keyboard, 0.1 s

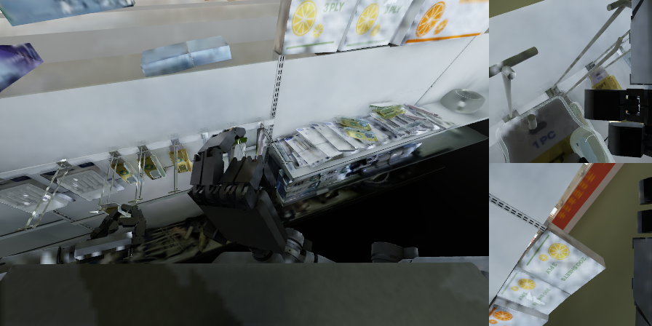R -15 285 237, 25 8 97, -27 96 -1, 76, tips -106 -35 153, -146 -115 151, -125 -136 151, -51 -80 42, -34 -101 42. L -433 566 248, -26 -14 96, 96 -15 24, 16, tips -108 61 137, -110 88 130, -75 92 132, -47 84 40, -28 103 41. Base. Camera 687, 0 77 64, 100 0 0

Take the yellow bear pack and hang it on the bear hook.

R> x2 L> x1
